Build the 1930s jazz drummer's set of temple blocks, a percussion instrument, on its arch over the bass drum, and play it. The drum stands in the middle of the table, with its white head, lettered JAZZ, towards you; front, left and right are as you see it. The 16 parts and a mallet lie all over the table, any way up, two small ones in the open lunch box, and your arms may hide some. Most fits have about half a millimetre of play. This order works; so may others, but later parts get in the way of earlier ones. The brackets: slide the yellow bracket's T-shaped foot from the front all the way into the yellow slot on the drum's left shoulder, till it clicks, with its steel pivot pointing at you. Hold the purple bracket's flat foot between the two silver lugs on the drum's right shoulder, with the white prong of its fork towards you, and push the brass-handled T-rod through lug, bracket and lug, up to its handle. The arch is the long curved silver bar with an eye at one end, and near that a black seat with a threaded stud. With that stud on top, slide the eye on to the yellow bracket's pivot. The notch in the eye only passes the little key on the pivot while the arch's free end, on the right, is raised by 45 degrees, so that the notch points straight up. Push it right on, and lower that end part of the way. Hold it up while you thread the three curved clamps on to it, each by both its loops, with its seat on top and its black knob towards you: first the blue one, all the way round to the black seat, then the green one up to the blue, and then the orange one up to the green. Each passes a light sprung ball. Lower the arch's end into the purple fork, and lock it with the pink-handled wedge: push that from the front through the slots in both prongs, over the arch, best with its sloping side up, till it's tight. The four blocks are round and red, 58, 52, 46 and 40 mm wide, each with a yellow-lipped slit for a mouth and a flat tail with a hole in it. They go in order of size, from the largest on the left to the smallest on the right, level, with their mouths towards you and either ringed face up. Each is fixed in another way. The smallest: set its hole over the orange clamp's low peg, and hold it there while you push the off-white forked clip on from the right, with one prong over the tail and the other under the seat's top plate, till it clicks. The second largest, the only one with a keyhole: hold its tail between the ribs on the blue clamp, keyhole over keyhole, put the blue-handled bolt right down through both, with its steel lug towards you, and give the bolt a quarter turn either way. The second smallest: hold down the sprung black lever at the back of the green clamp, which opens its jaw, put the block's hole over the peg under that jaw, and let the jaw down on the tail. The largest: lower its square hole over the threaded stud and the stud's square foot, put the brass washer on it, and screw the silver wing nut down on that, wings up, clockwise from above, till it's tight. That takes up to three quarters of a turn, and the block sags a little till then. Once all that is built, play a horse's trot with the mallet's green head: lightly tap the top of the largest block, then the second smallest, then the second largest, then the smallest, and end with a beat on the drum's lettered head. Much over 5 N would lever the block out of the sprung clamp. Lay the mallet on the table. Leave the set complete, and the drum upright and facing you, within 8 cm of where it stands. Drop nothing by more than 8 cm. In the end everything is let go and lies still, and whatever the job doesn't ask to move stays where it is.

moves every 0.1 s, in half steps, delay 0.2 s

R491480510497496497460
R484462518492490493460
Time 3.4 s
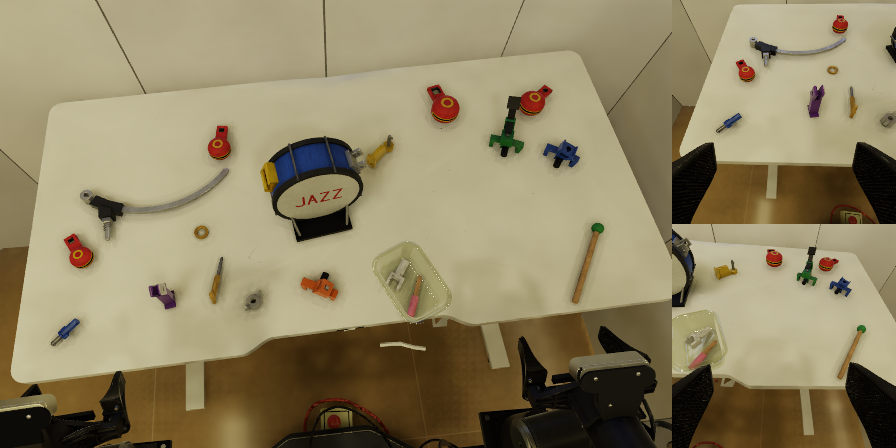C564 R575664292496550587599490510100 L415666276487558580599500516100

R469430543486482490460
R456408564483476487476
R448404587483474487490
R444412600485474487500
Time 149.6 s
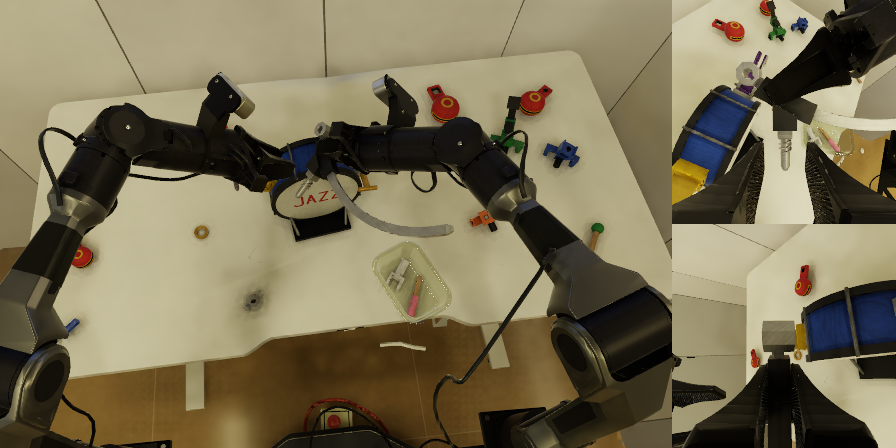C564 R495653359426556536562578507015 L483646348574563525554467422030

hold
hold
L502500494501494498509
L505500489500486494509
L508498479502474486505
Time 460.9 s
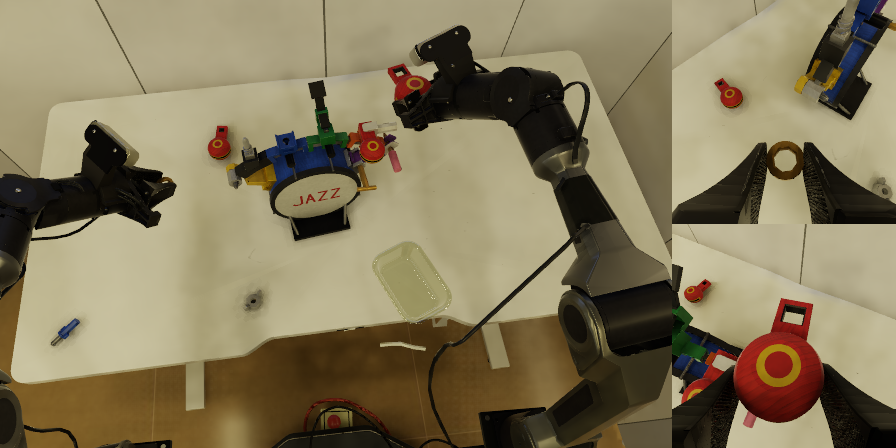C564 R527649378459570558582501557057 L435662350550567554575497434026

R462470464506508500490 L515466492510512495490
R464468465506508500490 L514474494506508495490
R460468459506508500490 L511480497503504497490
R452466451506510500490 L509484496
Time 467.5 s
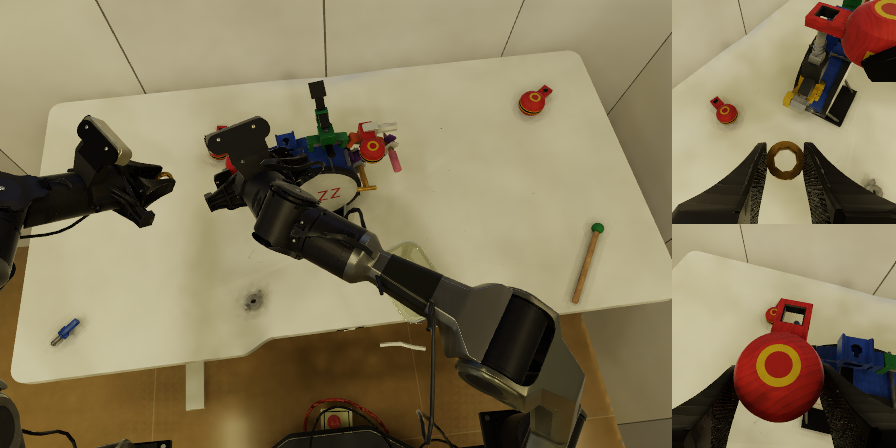C564 R467655352468564570590497544057 L437657349555564554571499429026

R501508502
R502508501503496503490
R502506501
R501502502
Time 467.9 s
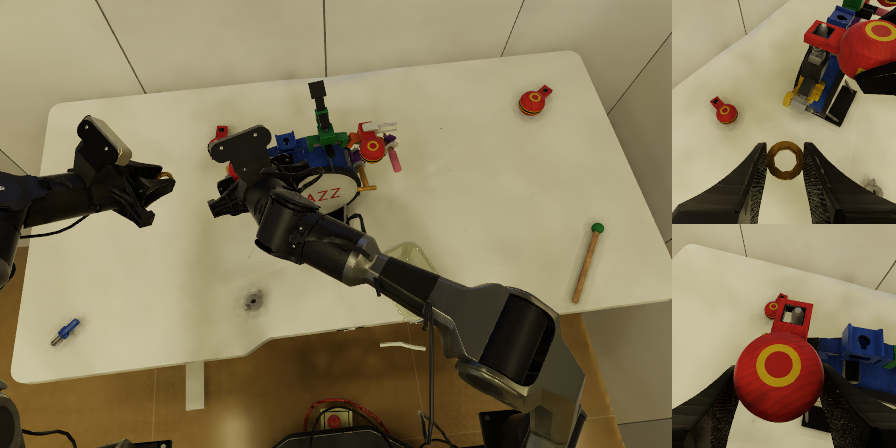C564 R467659351468565569590497544057 L437657349555564554571499429026

R501500502
hold
hold
hold
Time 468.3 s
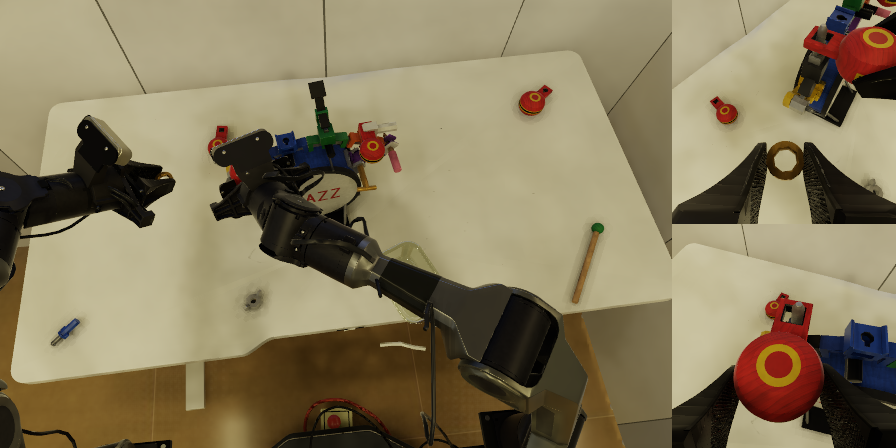C564 R467660352467564570589497545057 L437657349555564554571499429026

hold
hold
hold
hold
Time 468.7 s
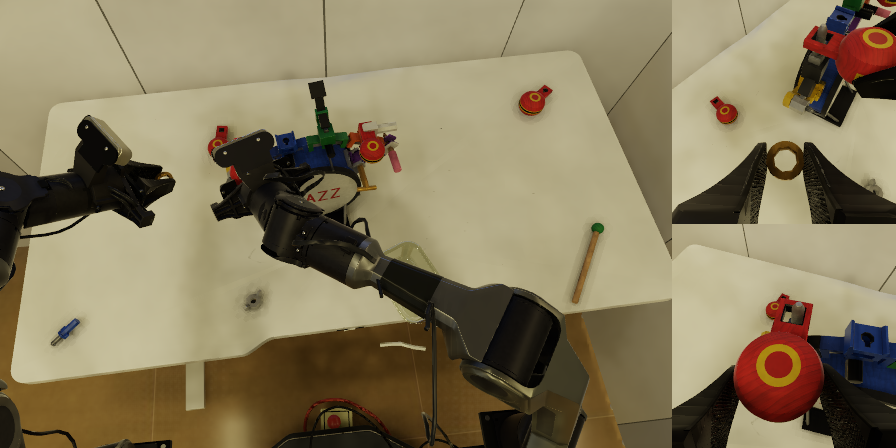C564 R467660352466563570589497545057 L437657349555564554571499429026

hold
R501500502499502498490
R505502506
R505502506
R503502505
R503502505
R503502505
R503502505
R503502505
R503502503
R503502503
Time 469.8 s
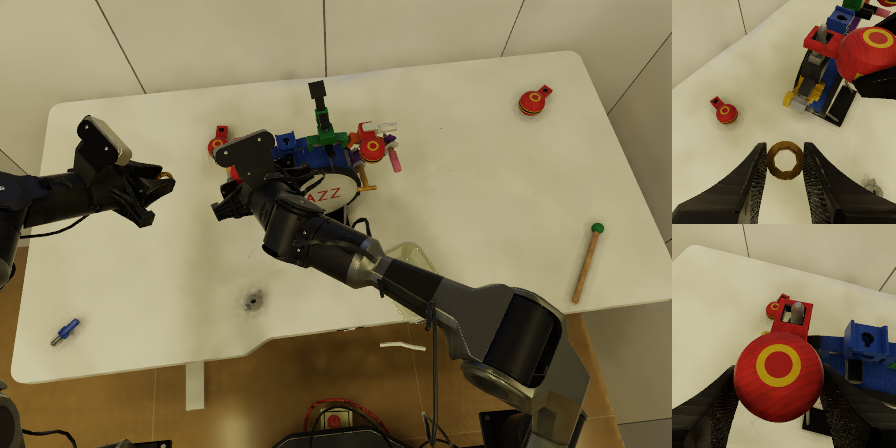C564 R467660352467563570589497545057 L437657349555564554571499429026

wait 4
R500504500
R499508502
R499514502
R498518499
R498520499
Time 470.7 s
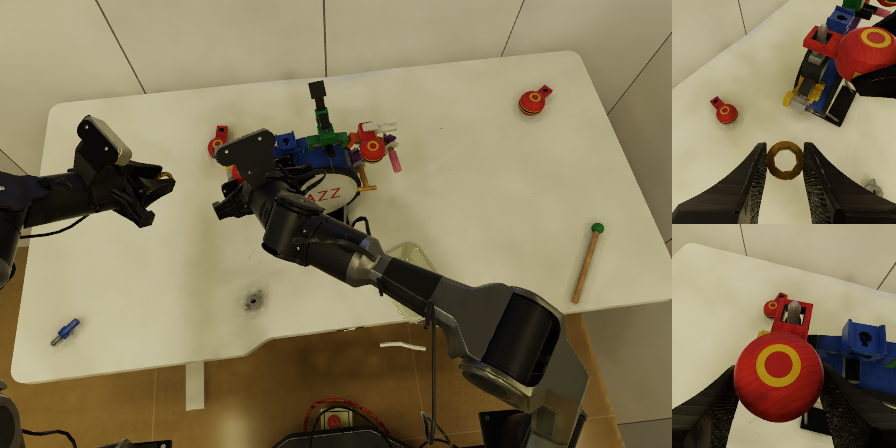C564 R468660352467564570589497545057 L437657349555564554571499429026

R498520499
R498522499
R498522499
R498522499
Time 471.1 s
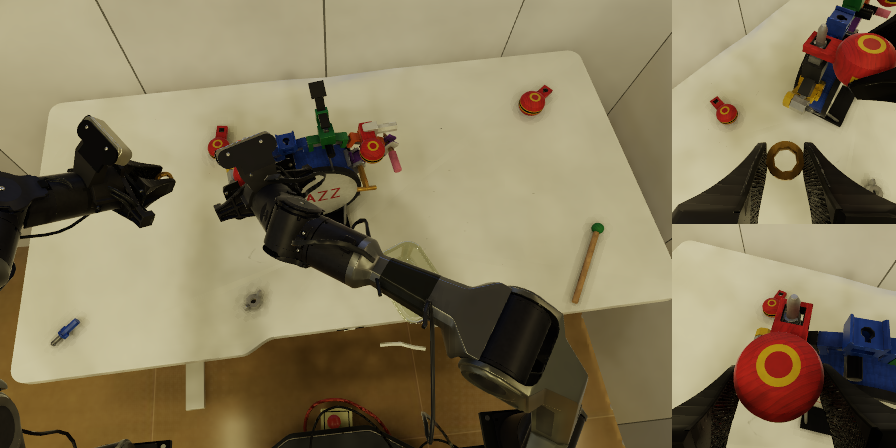C564 R468662352468564570590497544057 L437657349555564554571499429026

R498522499
R498518499
R498514499
R498512499
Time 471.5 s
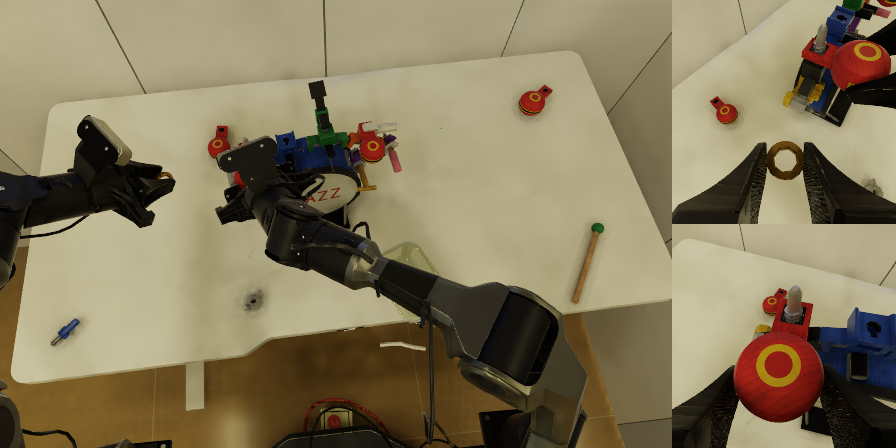C564 R467664352467564570589497545057 L437657349555564554571499429026

R499508498
R501508498
R500508500
R499508498
R499506498
R500506500
R498506499
R499506498
R499506498
R500506500
R500506500
R499506498
R499506498
R498506499
R498506499
R501506498
R501506498
R498506499
R500506500
R501504498
R499504498
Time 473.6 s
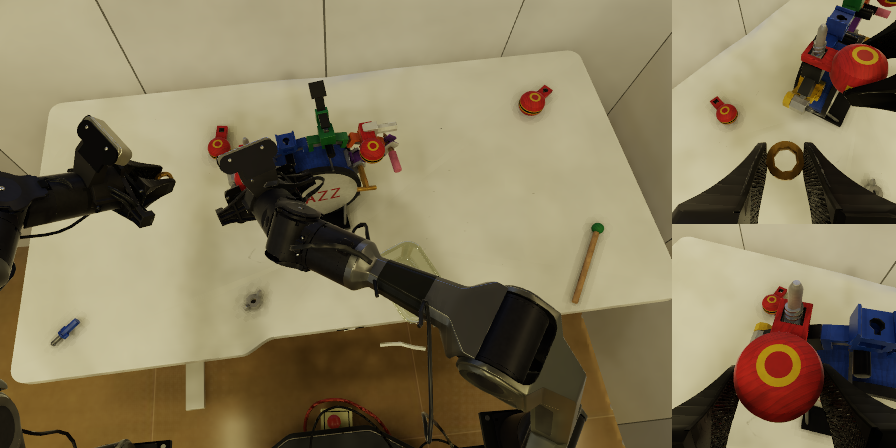C564 R467665352468564570590497544057 L437657349555564554571499429026

R498504499
R500508500
R500512500
R500512500
R500510500
R500508500
R500508500
R500506500
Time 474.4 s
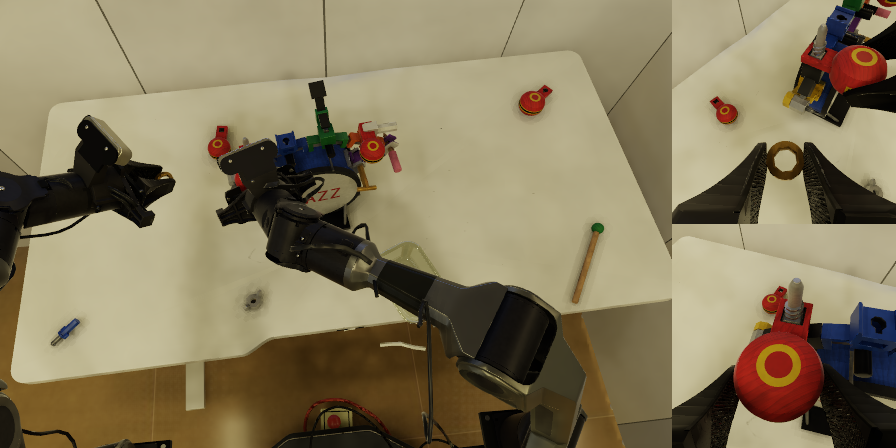C564 R467666352467564570589497545057 L437657349555564554571499429026

R500504500
R501506498
R501506498
R501506498
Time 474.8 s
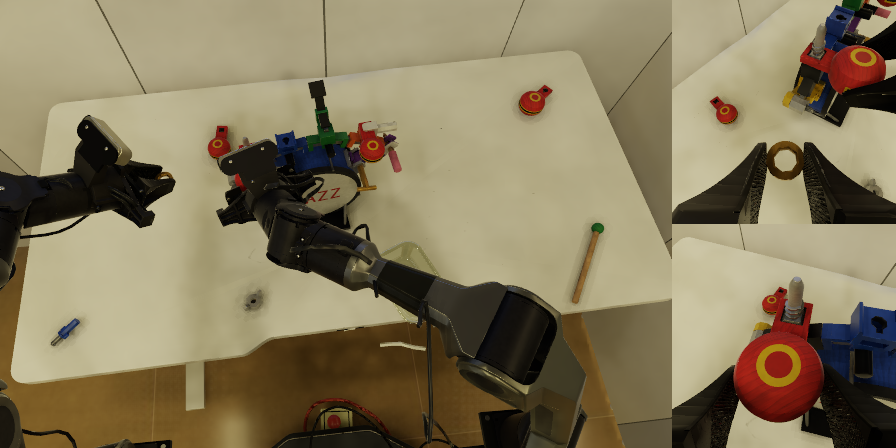C564 R467666353467563570589497545057 L437657349555564554571499429026

R501504498
R501506498
R501504498
R501504498
R501504498
R501506498
R501504498
R501504498
R501504498
R501504498
R501504498
R501504498
R501504498
R501504498
hold
hold
R500504500498502499516
R500504500498502499516
R500502500498502499513
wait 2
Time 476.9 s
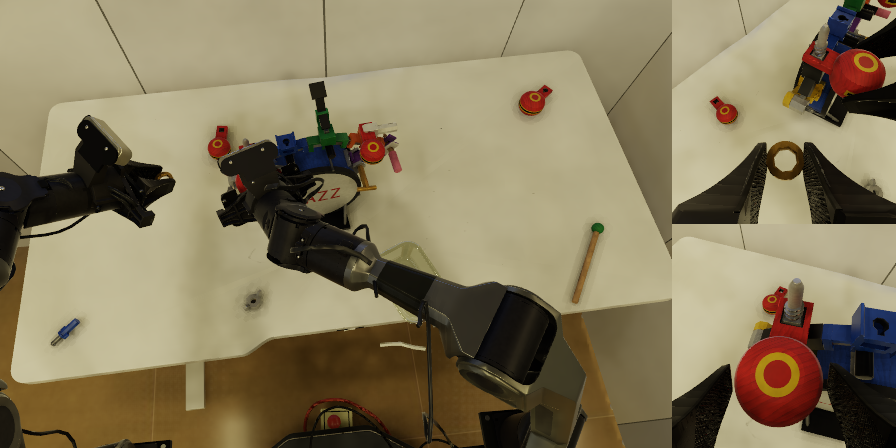C564 R467666352467563570589497545072 L437657349555564554571499429026

hold
hold
hold
hold
R500494500
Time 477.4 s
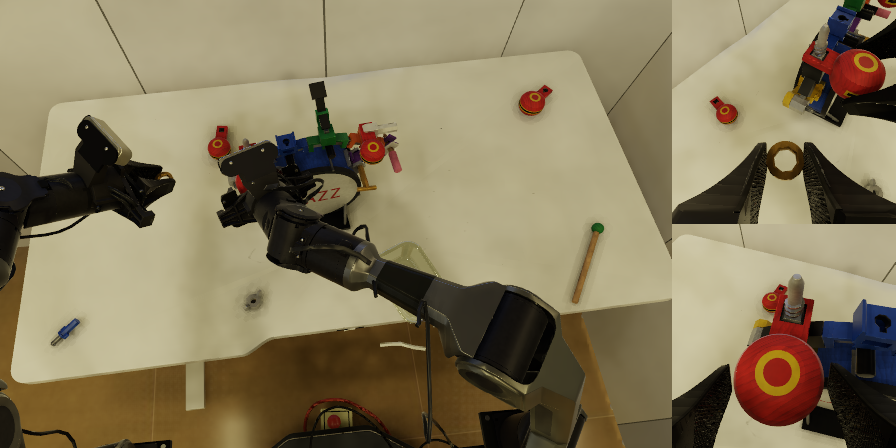C564 R468667352468564570590497544072 L437657349555564554571499429026

R498494499
R498496499
R498496499
R498496499
R498496499
R498496499
R498496499
R498496499
R498496499
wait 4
R505492491 L501484488496496501490
R509484484 L503470474491490504490
R518474474500500500514 L505452456483484508490
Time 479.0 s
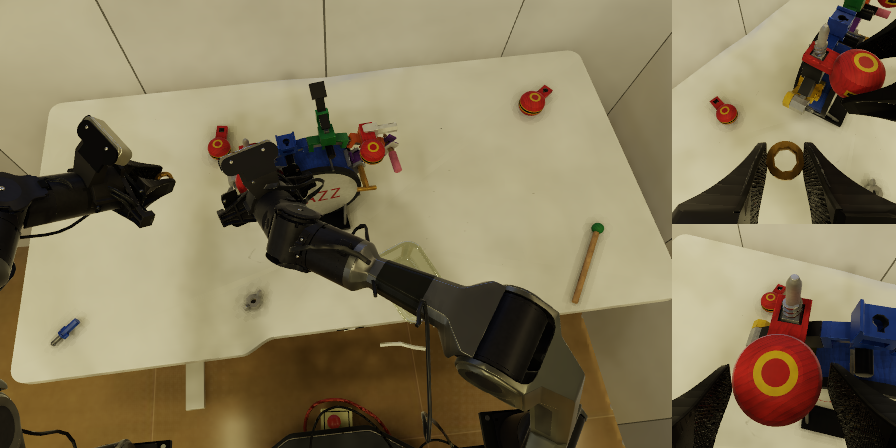C564 R468667353468564570590497544072 L437657348555564554571499430026

R527464464501500498514 L507440448480482511490
R529468463499500498507 L506442450480482511490
R545464465 L510450459483480510490
R559462467495500496500 L513458468485476508490
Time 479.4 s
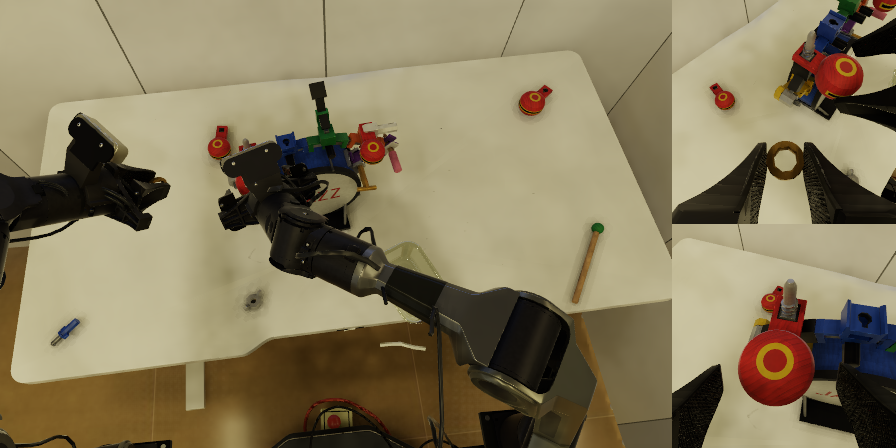C564 R470661349468563570590497543085 L438648340547571552577495436026

R563464468495498494500 L515462477490476507490
R569462470493498494500 L521476498498474506490
R576464474493500494500 L530490517506474502490
R581464478493502494500 L534496533511472499490
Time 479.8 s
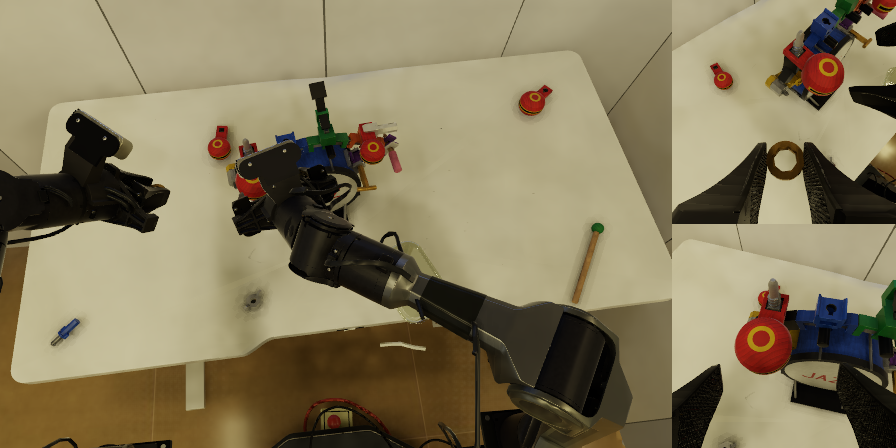C564 R478654343468565569590497544085 L441643335538577550584493446026

R561476484495500494500 L522496531511478499490
R564482494495502494500 L525500534513476499490
R573484498495502494500 L535502539515472500490
R579484500495504494500 L540504543515470498490
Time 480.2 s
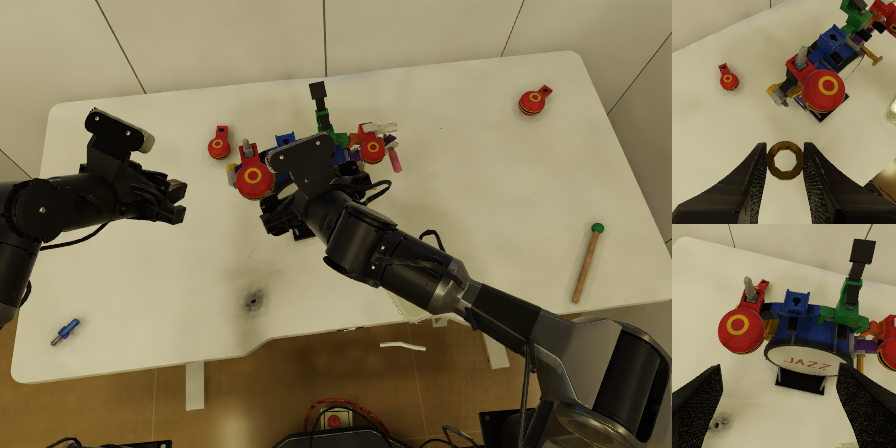C564 R488647341469567568590497543085 L446643338532576557590495457026

R581494515497504497500 L541506547515470498490
R582504528499506498500 L541508547513472498490
R581514538499508498500 L545510546515472498490
R552510528 L531504536513480499490
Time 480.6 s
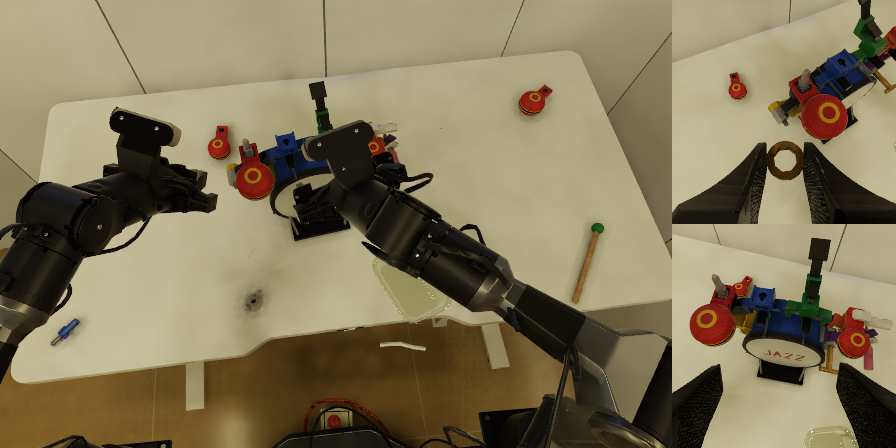C564 R502645343473569567592497540085 L453645343522572566596497472026

R550506529502502501500 L533500537513480498490
R557506533501504502500 L539498538515480498490
R569508541501506502500 L547498545518476497490
R550506529 L538494536515484498490
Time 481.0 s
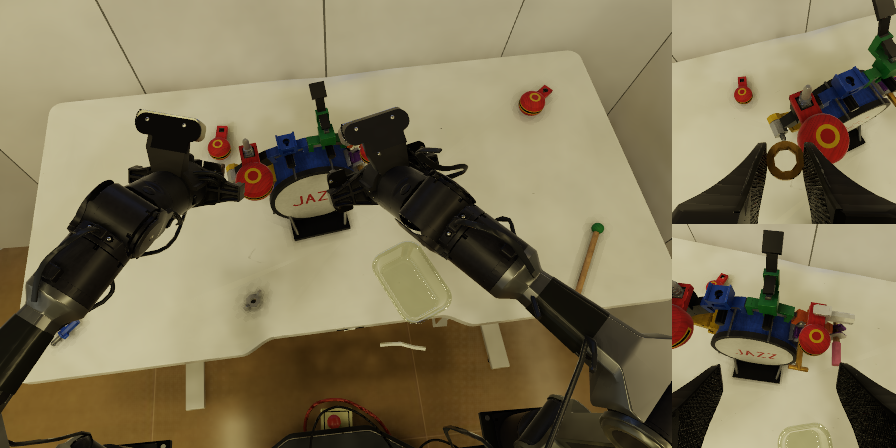C564 R512647349477569568593496536085 L457647347512570571599498485026

R550506529504502501500 L531492530513488498490
R559506534504504501500 L526492524511490499490
R571508541503506503500 L528494525509488498490
R552506530 L522496519508490500490
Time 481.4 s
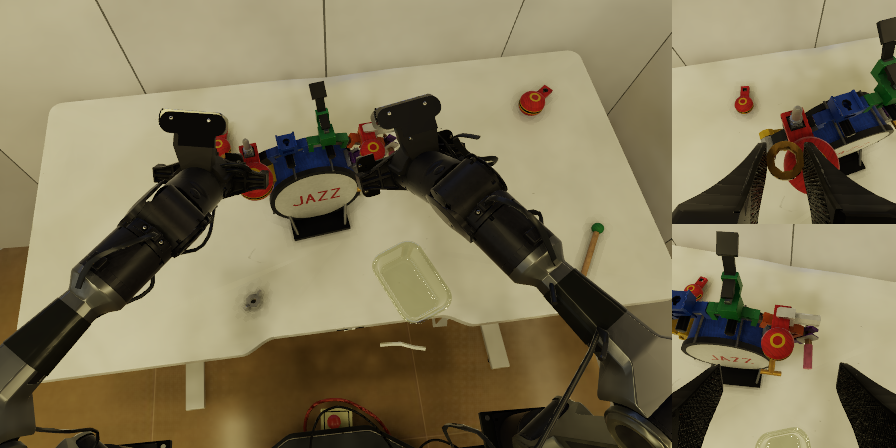C564 R522648355479569569595497532085 L462648351506565575600497495026

R550506529503504503500 L513494514506496502490
R557506533504506501500 L507492510
R571506541504508501500 L508492509
R551506531 L508494509
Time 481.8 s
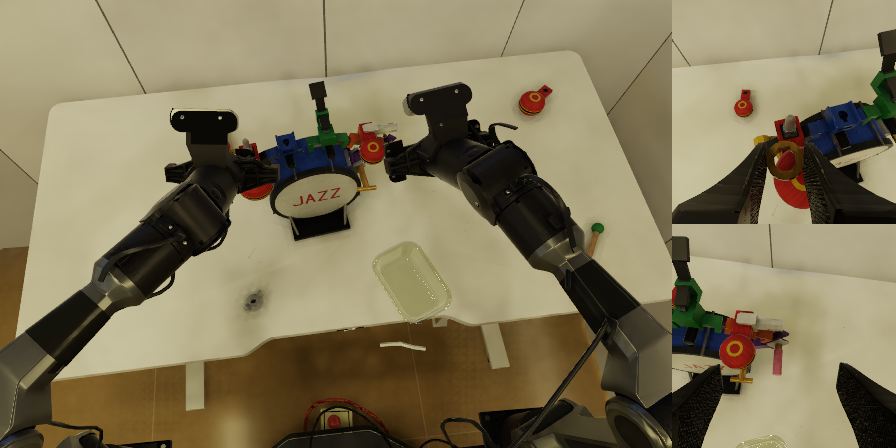C564 R532649361481569570596498528085 L464648353502564577600497499026

R551510533502504501500 L508494509
R557514539499504502500 L508494509
R570516547499506502500 L508494509
R550508537 L507494506
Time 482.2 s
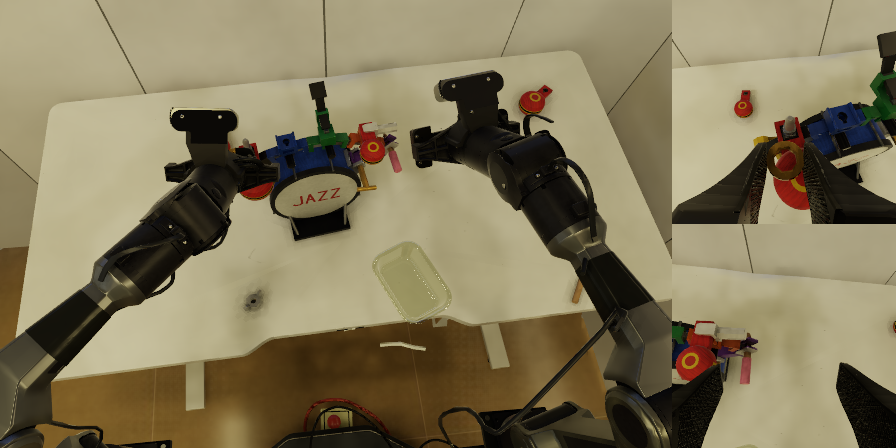C564 R542650366484569571597497524085 L464648353502564577600497499026

R549504539504506501500 L507494506
R556504543506506502500 L507496506
R570504552506508502500 L507496506
R551504540504506501500 L507496504
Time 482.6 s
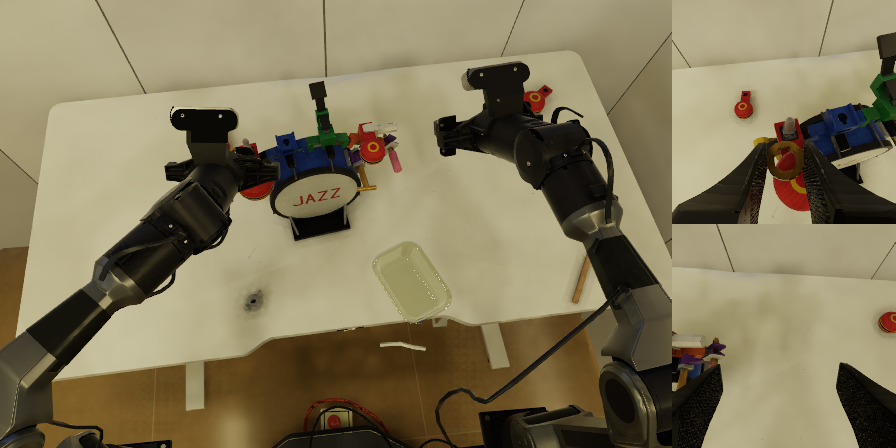C564 R551652372487569571598498520085 L464648353502564577600497499026

R551502540504506501500 L507496504
R559504542504508501500 L507494504
R573506550504508501500 L505494504
R553504538504506501500 L505496506
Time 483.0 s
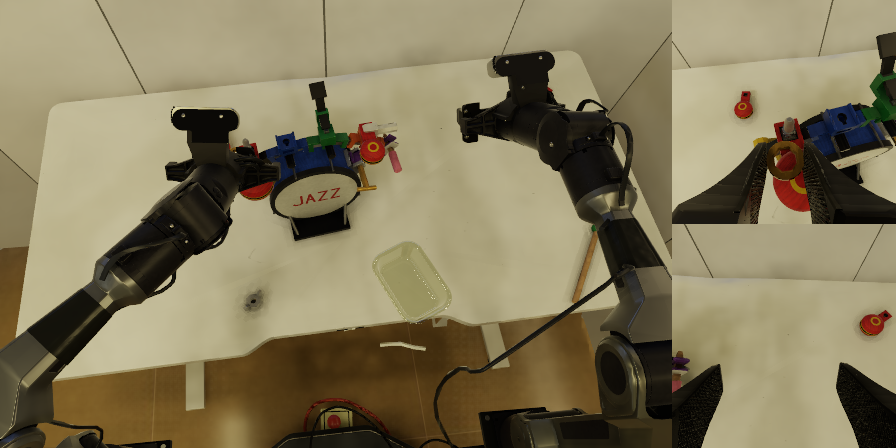C564 R561653378489569572599498516085 L464648353502564577600498499026

R553506538504506501500 L505496506
R561506541504508501500 L505496504
R574508548504510501500 L505496504
R555506534504506501500 L505496504
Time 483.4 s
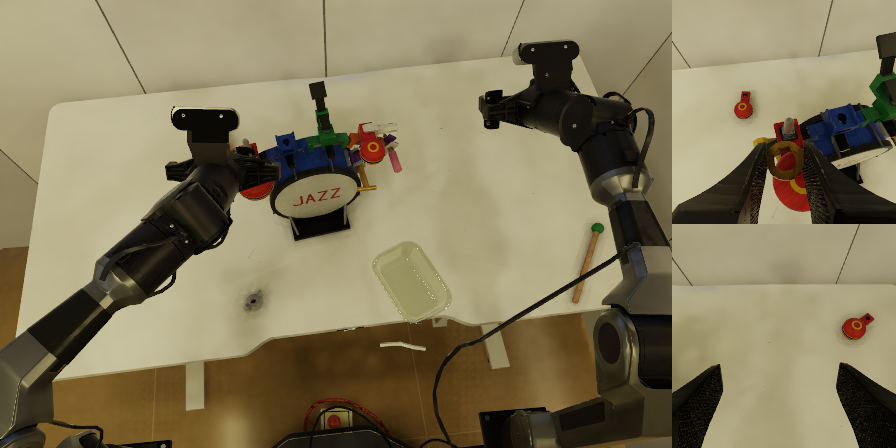C564 R570654385492568573599499512085 L464648353502564577600498499026

R548520535502506501500 L505496506
R549534539502506501500 L505496506
R554540545504506501500 L505496504
R551552546504506499500 L505496504
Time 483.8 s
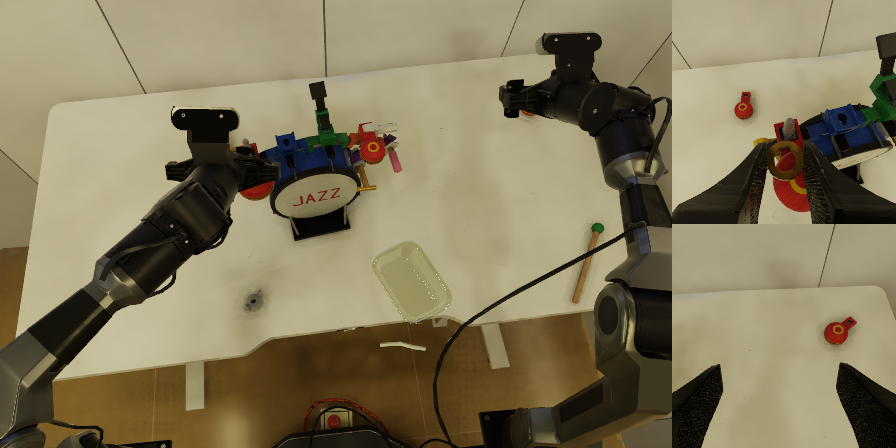C564 R579657390494568573600499508085 L464648353502564577600498499026

R545560544504506499500 L505496504
R541564545507506498500 L505496504
R530544532507504498500 L505496504
R532546532504506499500 L505496504
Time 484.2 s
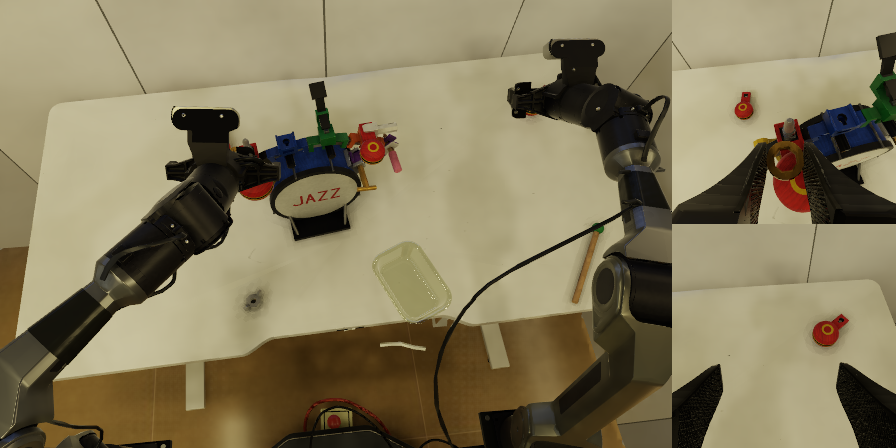C564 R586668397496568573600499506085 L464648353502564577600498499026

R534558533504506499500 L505496504
R541570539502506499500 L505496504
R533550528504506499500 L504498501
R535548529505506497500
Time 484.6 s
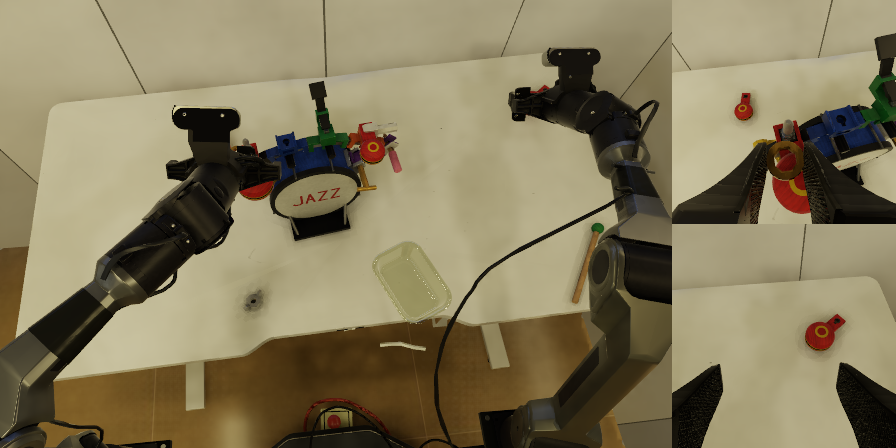C564 R590677402498568574600499504085 L464647353502563577600498499026

R538548534507506498500
R545560540505508497500
R535546529505506497500
R535544529505506497500
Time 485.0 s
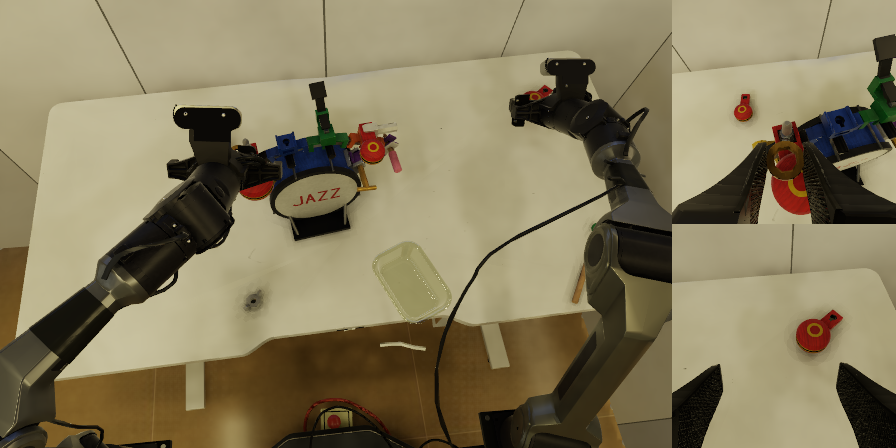C564 R594687407499567574600499502085 L464647354502563577600498498026

R535542531505506497500
R537542531505506497500
R535540525503506497500
R529532521503506497500
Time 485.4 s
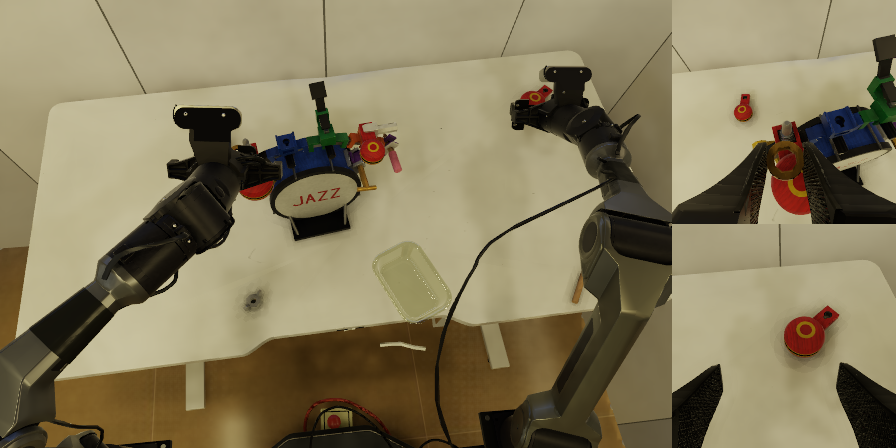C564 R598695411501567575600498501085 L464647354502563577600498499026

R526524518504506499500
R523518515504504499500
R522514510504504499500
R522512510503504497500
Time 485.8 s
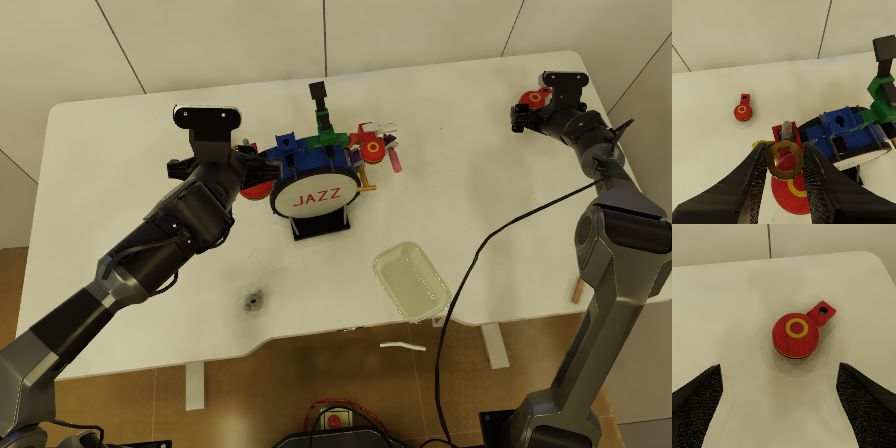C564 R600701414502566575600498500085 L464647354502563577600498499026

R522512510503504497500
R520512510502506499500
R521512508
R519508506
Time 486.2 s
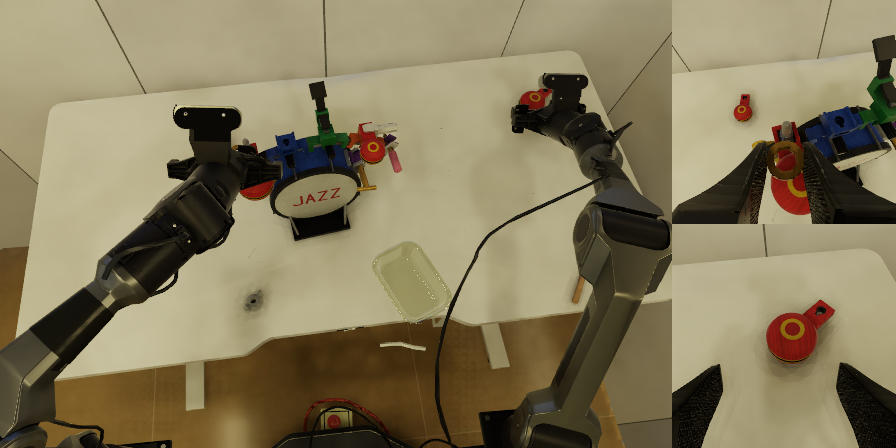C564 R602703415502566575600498499085 L465647354502563578600498498026

R518502503
R516498503
R514498502
R514498502
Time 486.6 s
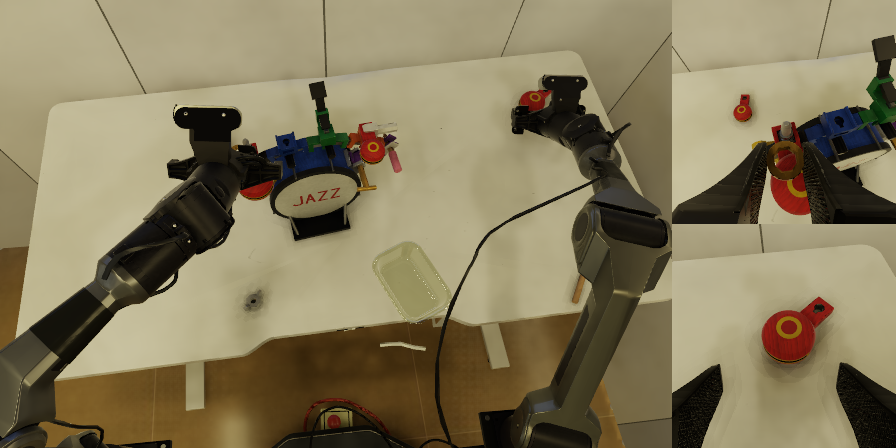C564 R602705416502566575600498499085 L465647354502563578600498498026

R514498502
R514498502
R514498502
R514500502
R515500500
R513500499
R513500499
R513500499
R513500499
R513500499
R511500499
R508502500
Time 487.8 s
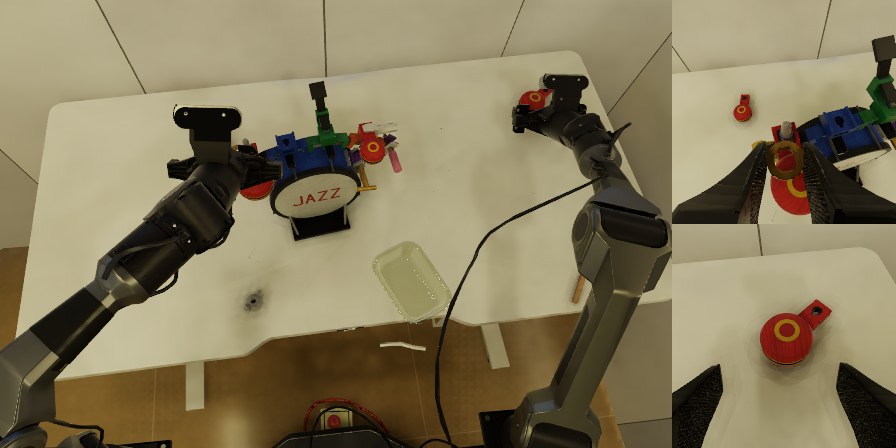C564 R603704416503565576600498498085 L465647354502563578600498498026

R502504499
hold
hold
hold
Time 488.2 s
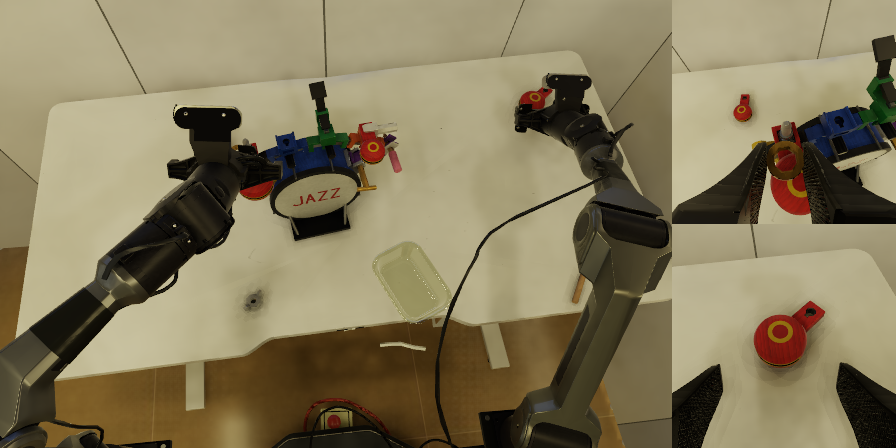C564 R604704416504565576600497497085 L465647354502563578600498498026

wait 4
L501504513
L501508525502500501490
L501510534
L500506537504500499490
L499500533
L497496524
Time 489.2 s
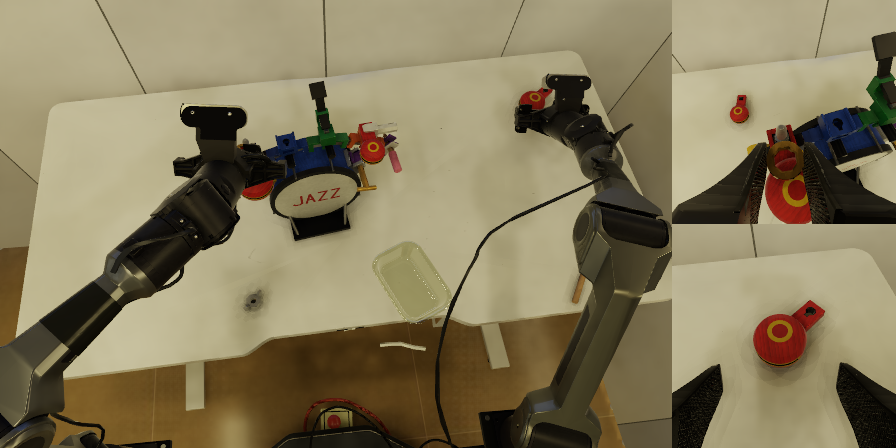C564 R604704416504565576600497497085 L466650357503563577600498498026

L496496522
L496496522504498501490
L497498524
L497498524
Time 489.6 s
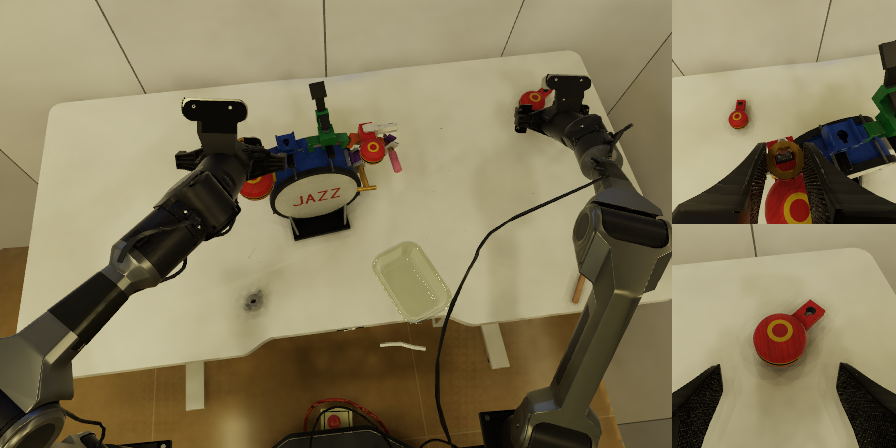C564 R604704416504565576600497497085 L466650360503562578600498498026

L496496522504498499490
L496494515
L495494511
L495494509
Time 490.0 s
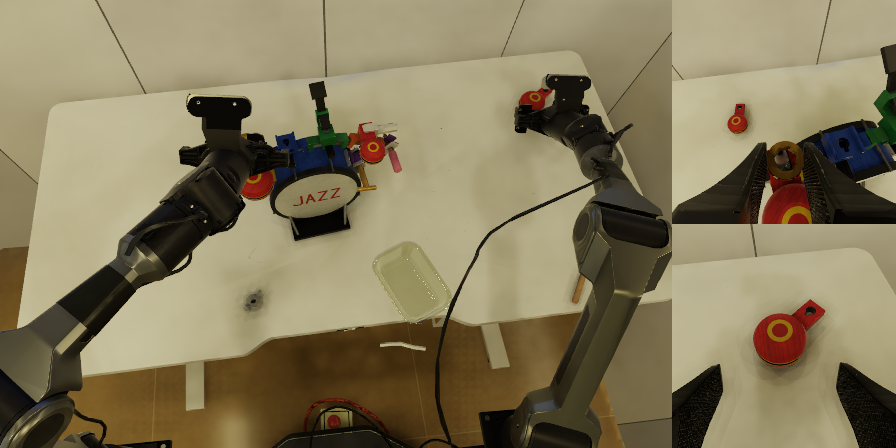C564 R604704416504565576600497497085 L466651362503561579600499497026

L493496508
L494496507
L494496507
L494496507
L494496507
L494496507
L494496507
L494496507
L496496505
L498496506
L499496504
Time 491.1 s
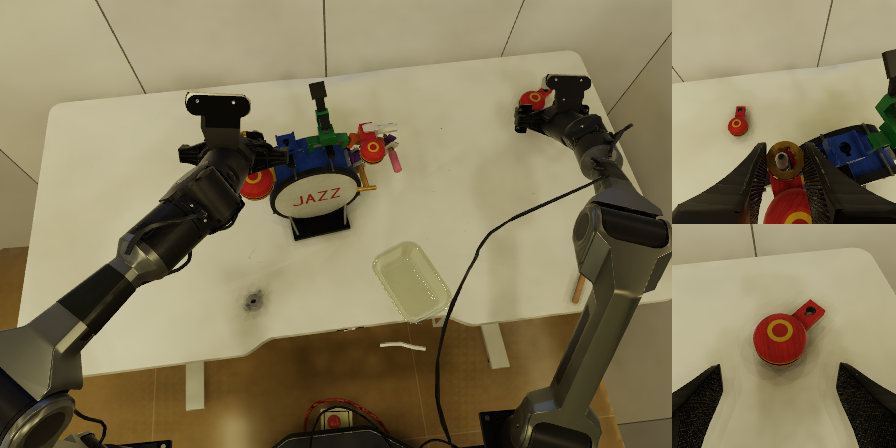C564 R604704416504565576600497497085 L466651363503561579600499498026

hold
hold
hold
hold
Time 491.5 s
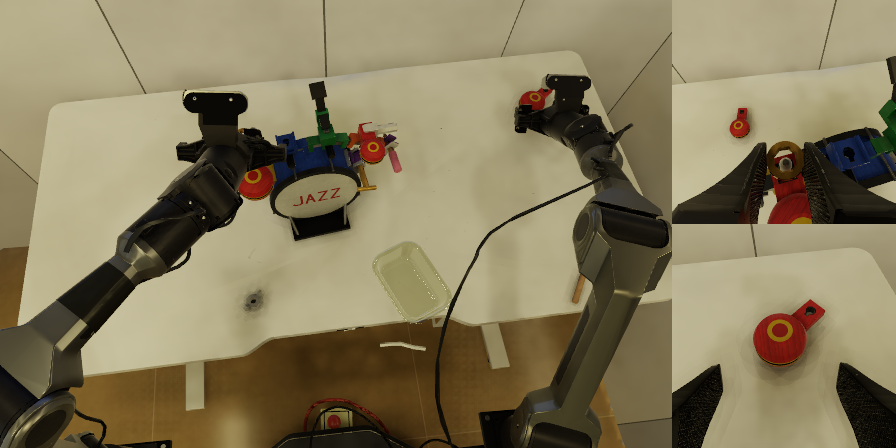C564 R604704416504565576600497497085 L465650363502560580600498499026

L500508500
L500516500
L500522500
L498528499
L499526498
L499526498
L499526498
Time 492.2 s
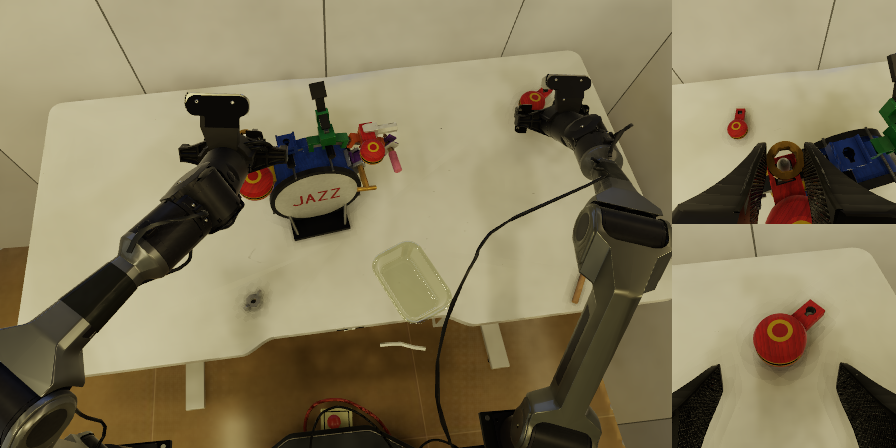C564 R604704416504565576600497497085 L466652364503560580600498498026

L496524499
L496520499
L497514497
L499510498
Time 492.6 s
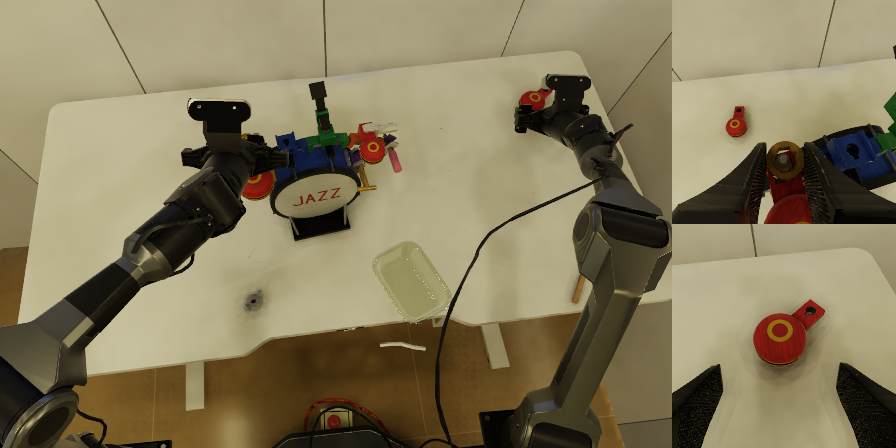C564 R604704416504565576600497497085 L466655364503560580600498498026

L497510497
L497510497
L497510497
L497510497
L497510497
L497510495
L499508498
L499504498
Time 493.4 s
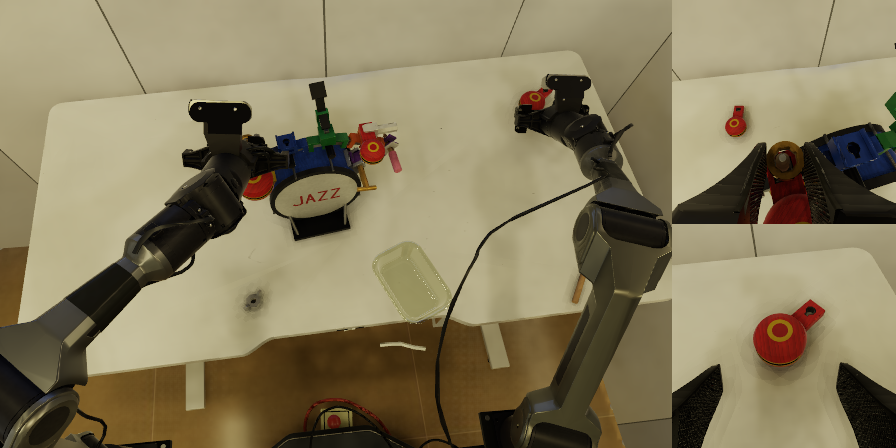C564 R604704416504565576600497497085 L466655364503560580600498498026

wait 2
L498504499
L496506499
L496510499
L498514499
L500516500
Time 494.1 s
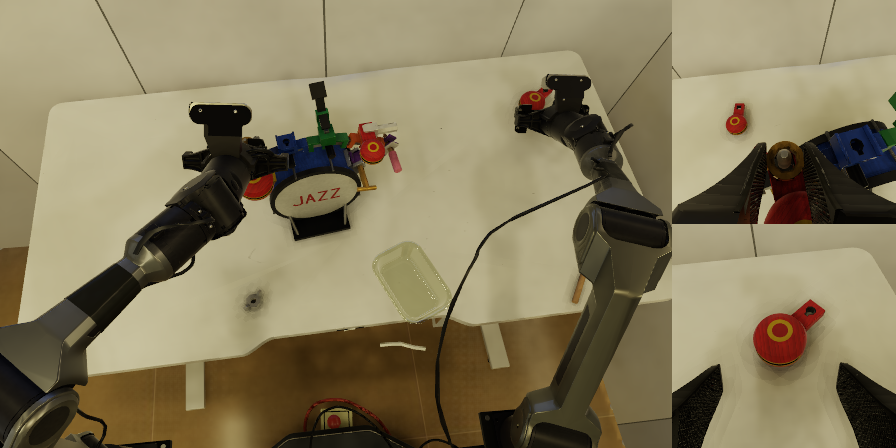C564 R604704416504565576600497497085 L465656363502560580600498498026

L500518500
L500514500
L500510500
L498504499
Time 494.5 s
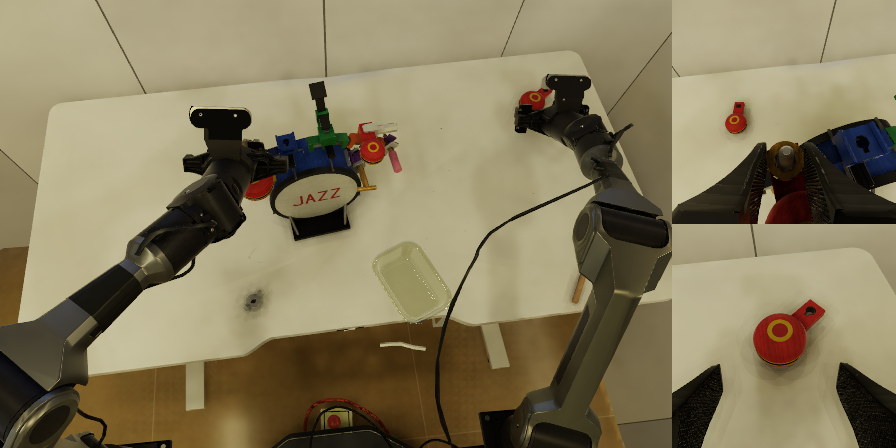C564 R604704416504565576600497497085 L465658364503560580600498498026

hold
hold
L501502498499500502514
L501502498499500502511
L498502499498500501508
